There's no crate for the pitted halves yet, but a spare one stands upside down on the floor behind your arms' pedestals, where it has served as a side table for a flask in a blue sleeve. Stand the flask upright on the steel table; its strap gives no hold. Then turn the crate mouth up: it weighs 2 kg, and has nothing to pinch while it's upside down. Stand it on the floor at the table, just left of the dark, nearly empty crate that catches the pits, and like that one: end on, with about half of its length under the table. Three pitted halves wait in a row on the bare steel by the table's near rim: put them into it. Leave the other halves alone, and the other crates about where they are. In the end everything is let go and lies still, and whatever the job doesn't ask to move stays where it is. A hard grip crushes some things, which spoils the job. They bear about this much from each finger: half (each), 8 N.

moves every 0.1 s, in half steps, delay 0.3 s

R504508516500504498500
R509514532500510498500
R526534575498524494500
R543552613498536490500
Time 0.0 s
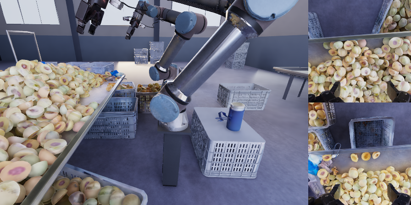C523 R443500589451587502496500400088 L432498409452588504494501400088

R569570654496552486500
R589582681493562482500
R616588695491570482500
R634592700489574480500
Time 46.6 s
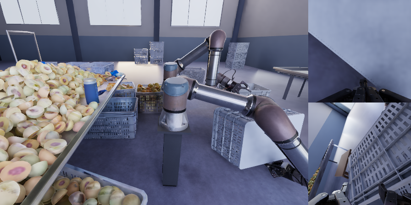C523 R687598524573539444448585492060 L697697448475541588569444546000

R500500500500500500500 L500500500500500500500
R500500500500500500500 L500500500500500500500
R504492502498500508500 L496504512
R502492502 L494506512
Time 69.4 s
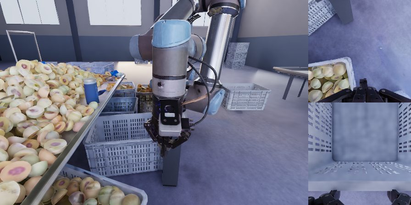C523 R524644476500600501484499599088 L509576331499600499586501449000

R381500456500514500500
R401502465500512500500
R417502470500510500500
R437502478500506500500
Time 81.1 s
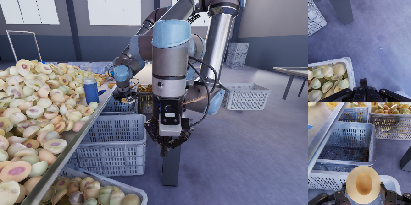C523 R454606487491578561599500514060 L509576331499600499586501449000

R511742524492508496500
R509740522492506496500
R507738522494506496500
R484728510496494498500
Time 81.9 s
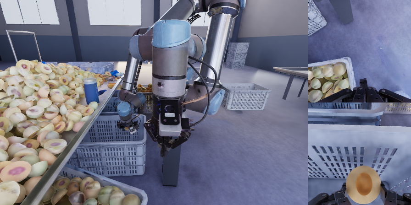C523 R454659490494582557599500511060 L509576331499600499586501449000

R373616454506438502500
R366600450508436502500
R366588448508436502500
R381576454508442502500
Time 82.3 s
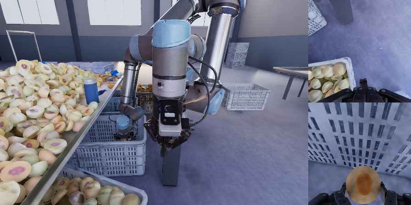C523 R443679487484582555596500527060 L509576331499600499586501449000

R395566459506448502500
R421552470506460502500
R441540480504470502500
R464526489504482500500
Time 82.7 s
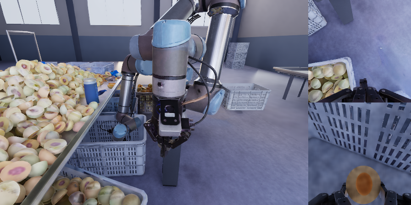C523 R427690480470581551586500551060 L509576331499600499586501449000

R480518495502490500500
R490512500
R496508502
R500508504
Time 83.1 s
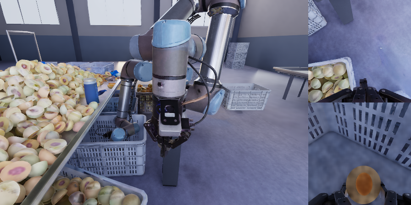C523 R419694477462579547578500563060 L509576331499600499586501449000

R502506504
R502506504
R502504504
hold
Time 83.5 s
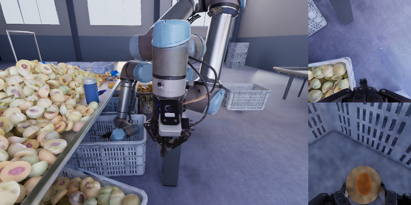C523 R418695476461579547577500564060 L509576331499600499586501449000

hold
hold
hold
R500498498500500500513
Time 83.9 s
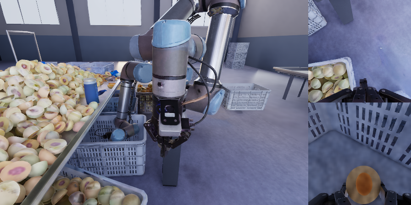C523 R418696477461579547577500564060 L509576331499600499586501449000

R500498498500500500513
R500498498500500500513
R500498500500500500512
R502484498
R504470496
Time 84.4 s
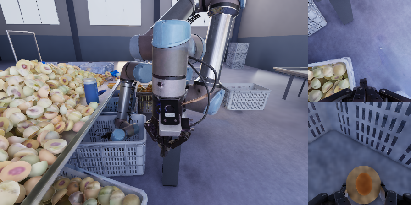C523 R418696477462579547577500564073 L509576331499600499586501449000

R520442499500506500500
R536418503498514500500
R567420520496530498500
R593426533494544498500
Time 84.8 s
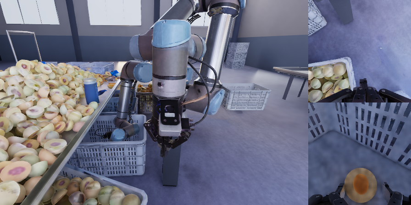C523 R419695477462579547577499564073 L509576331499600499586501449000

R615438547494556498500
R628446554494562498500
R634444558494566498500
R638440560494566498500
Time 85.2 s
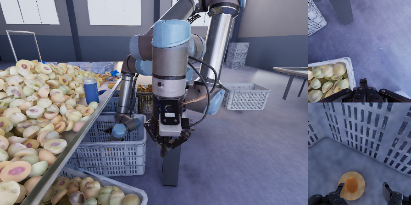C523 R427685480469580551585500553073 L509576331499600499586501449000

R632410556494564498515
R626380552496560498515
R595340535500544498515
R567310520502530500515
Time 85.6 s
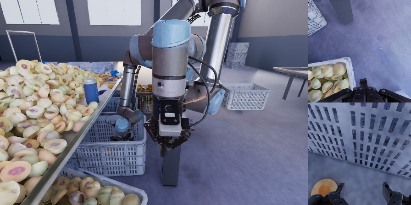C523 R441679486482582555595500531073 L509576331499600499586501449000

R538286505504514500500
R520272495506504502500
R510266490506498502500
R502262486508496502500
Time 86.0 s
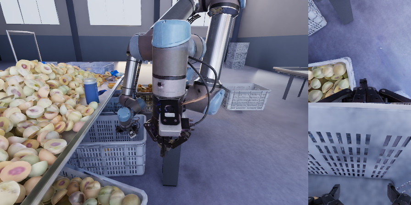C523 R453662491494582557599499512088 L509576331499600499586501449000

R500260486508494502500
R498260484508492502500
R495258482508492502500
R495258482506492502500
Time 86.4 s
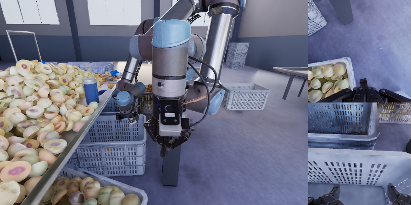C523 R455631490494580560599499511088 L509576331499600499586501449000

R492258488506494502500
R488258496506496502500
R473272531506504502500
R458288563506514502500
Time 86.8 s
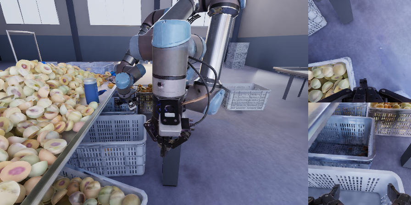C523 R454602487491578562599500515088 L509576331499600499586501449000

R437336610504526500500
R422380646502536500500
R411430673500544500500
R404466689498548502500
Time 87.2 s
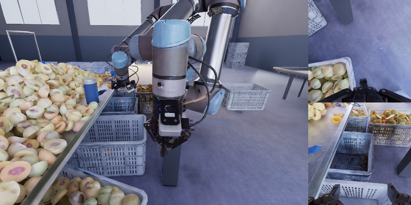C523 R451576492493576564599500512088 L509576331499600499586501449000

R400490695496552502500
R396506697496552502500
R392514695496554502500
R388520693496554500500
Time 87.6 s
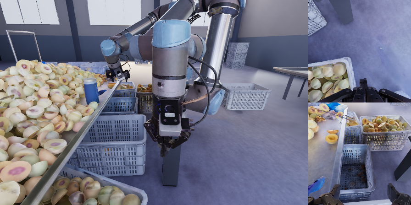C523 R440568512504576565600500494088 L509576331499600499586501449000

R384524690496554500500
R377526686496554500500
R375528682496554500500
R373530680496554502500
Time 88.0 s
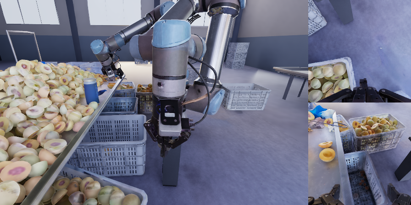C523 R428569533516577562597500474088 L509576331499600499586501449000

R375548658496548502500
R376564640498542502500
R391578599498530500500
R406588567498520500500
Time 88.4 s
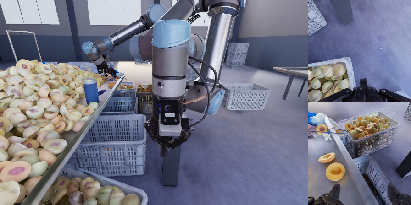C523 R414572554529578555588500453088 L509576331499600499586501449000

R429578538498512500500
R449566520500508500500
R466546509
R480528503
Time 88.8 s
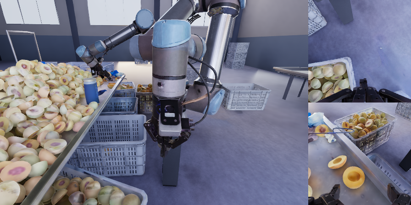C523 R400580568537579550581500441088 L509576331499600499586501449000

R488516500
R494508500
R496504500
R496504500
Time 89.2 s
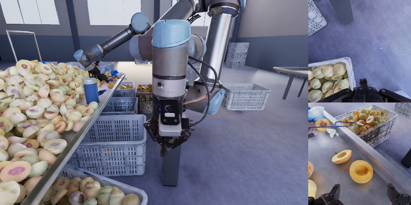C523 R396586569538578549580500439088 L509576331499600499586501449000

R498502500
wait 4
R504510506500502500475
R508522512500504500475
R517546526500510500475
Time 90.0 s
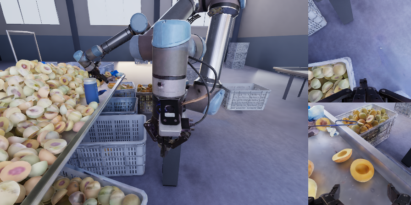C523 R395587570538579549579500439088 L509576331499600499586501449000

R523568535500514500490
R529576539500514500493
R531580541500514500500
R531564539500510500500
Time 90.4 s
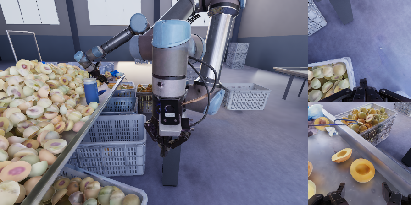C523 R396591571539579548578500437063 L509576331499600499586501449000

R531548537500506500500
R531530533
R531518531
R529508529
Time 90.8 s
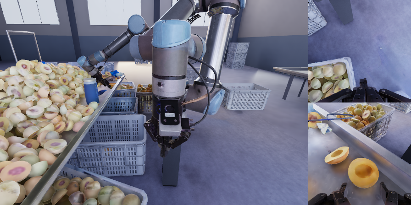C523 R399598576541579546575500433063 L509576331499600499586501449000

R525500527
R519498519
R512496514
R506484508
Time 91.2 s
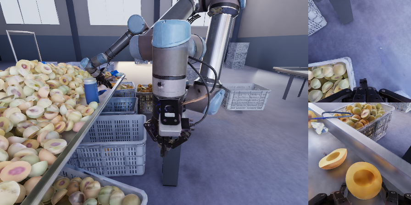C523 R402602579542579545574500433063 L509576331499600499586501449000

R504472504
R498442502504500496500
R496414500506500494500
R490400500508500492500
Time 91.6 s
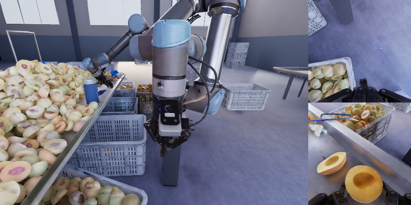C523 R404601581542579545574500433063 L509576331499600499586501449000

R490394498508500492500
R490410498508500494500
R492428498506500496500
R494450498
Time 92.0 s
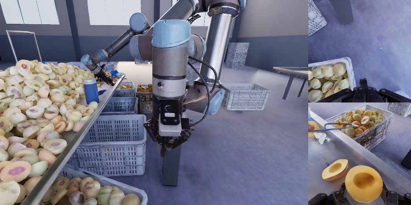C523 R404593582544577547574499433063 L509576331499600499586501449000

R496468498
R498482498
R498490498
R498494498
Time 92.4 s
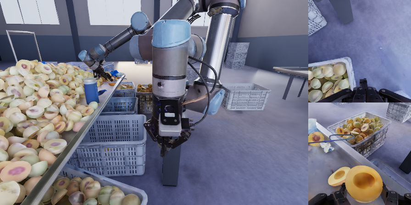C523 R403584582545575549574499432063 L509576331499600499586501449000

R498496498
R498498498
hold
hold
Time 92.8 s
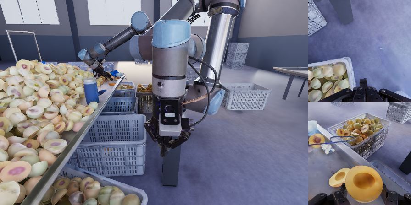C523 R403583582545574549574499432063 L509576331499600499586501449000

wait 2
R500490500
R502480498
R515464476500494500500
R527454453500488500500
R551460412500480500500
R572472378500472498500
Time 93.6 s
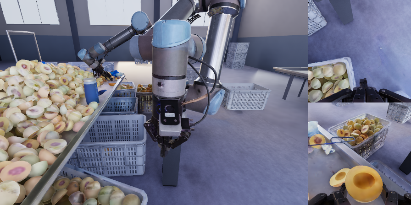C523 R403582581545574549574500433063 L509576331499600499586501449000

R590482349500466498500
R601490331500460500500
R607494321500458500500
R611496315498458500500
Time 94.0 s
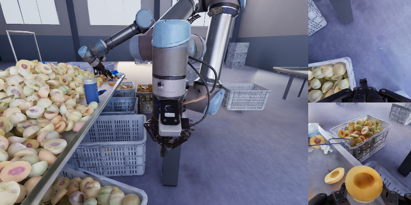C523 R408577572541574552579500438063 L509576331499600499586501449000

R612498313498458500500
R614498313498458500500
R614498313498458500500
R614498313500456500500
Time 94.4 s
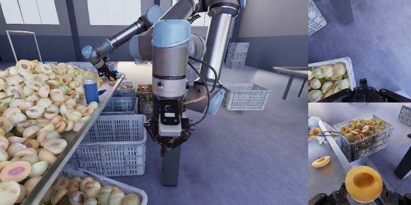C523 R421575548531575559589500454063 L509576331499600499586501449000

R614502313500456500500
R614504313500456500500
R613524315498456500500
R611540317498458500500
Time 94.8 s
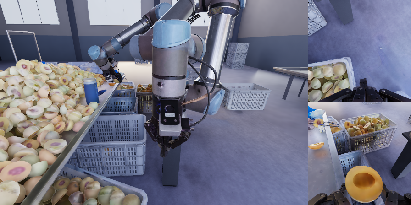C523 R433575528521575563595500469063 L509576331499600499586501449000

R601582335498460498500
R590618351498464498500
R571658388498470498500
R554688418498476500500
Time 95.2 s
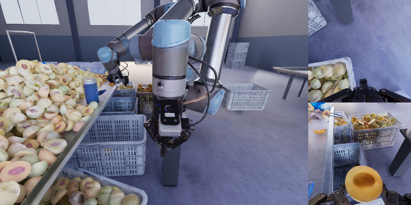C523 R447578503507575565599500489063 L509576331499600499586501449000

R537710453498484500500
R523722477498488500500
R514728494498492498500
R508730504498494498500
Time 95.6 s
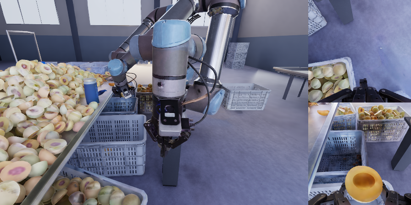C523 R455597489499576565600500501063 L509576331499600499586501449000

R504732510498494498500
R502732514498494498500
R502734514
R502734516496496498500
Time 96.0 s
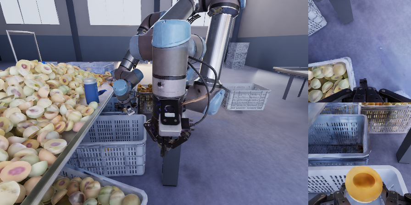C523 R456620488497577564600500504063 L509576331499600499586501449000

R498730514496496500500
R490726512496494500500
R474714509498492500500
R458704505498488500500
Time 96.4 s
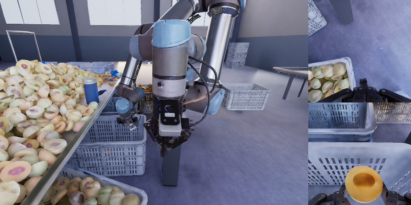C523 R456648489496578563600500506064 L509576331499600499586501449000

R440680502500486498500
R428660498500484498500
R426630496500486498500
R428606496500486500500
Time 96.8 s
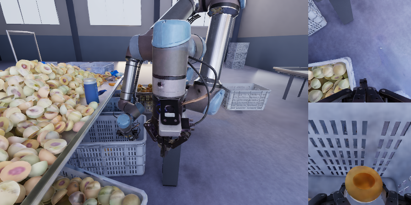C523 R453673490494579562600500509064 L509576331499600499586501449000

R442578498500490500500
R456558499500492500500
R472538501
R484524502
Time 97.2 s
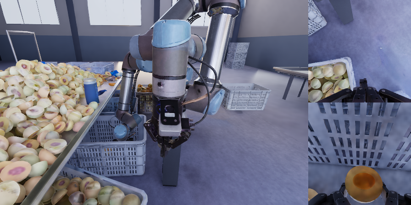C523 R443691489490579561599500516064 L509576331499600499586501449000

R494514502
R498508504
R500504504
R502502502
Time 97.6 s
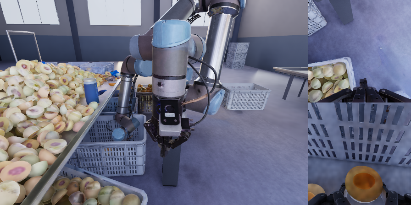C523 R440695488489579560598500518064 L509576331499600499586501449000

hold
hold
hold
hold
